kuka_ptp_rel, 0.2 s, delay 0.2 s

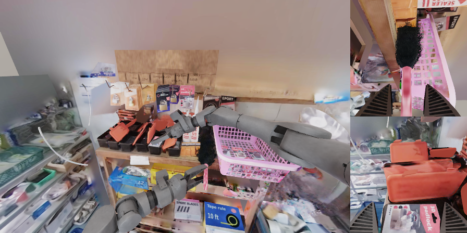R joints 2 -28 -74 -66 52 -23 44, 540 130 97, 21 84 -50, 97 -24 -1, 115. L joints 81 24 17 -108 -107 36 0, 338 -105 31, 52 -85 -2, -1 -3 100, 60. Base. Camera -113 24 492, 93 0 -37, 1 -100 1

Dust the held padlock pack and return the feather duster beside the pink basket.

R: PTP_REL {A1 -2.35, A2 -5.72, A3 1.29, A4 -13.09, A5 2.96, A6 -3.92, A7 -6.54}
R: GRIP(116.3)
L: PTP_REL {A1 3.26, A2 2.61, A3 -2.85, A4 -1.70, A5 -1.17, A6 1.06, A7 -1.69}
L: GRIP(60.4)
